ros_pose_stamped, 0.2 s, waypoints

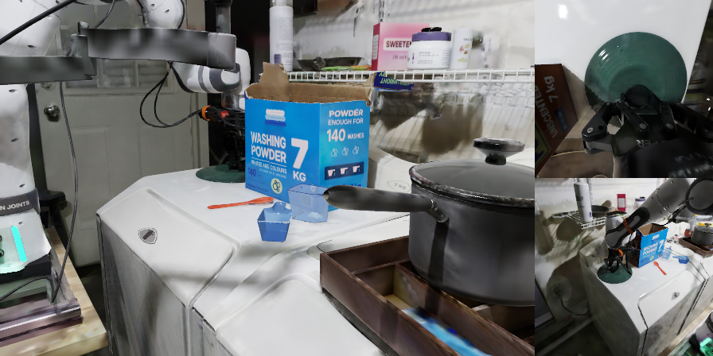R 622 145 30, -1 0 -100, -3 100 0, 55. Camera -10 -1000 307, 53 81 -24, 84 -55 0
pose: {position: {x: 0.6219, y: 0.1452, z: 0.0297}, orientation: {x: 0.014, y: -1.000, z: -0.001, w: 0.004}}
gripper: {position: 0.0550}

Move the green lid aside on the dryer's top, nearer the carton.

pose: {position: {x: 0.6274, y: 0.1477, z: 0.0296}, orientation: {x: 0.010, y: -1.000, z: 0.002, w: 0.000}}
gripper: {position: 0.0146}
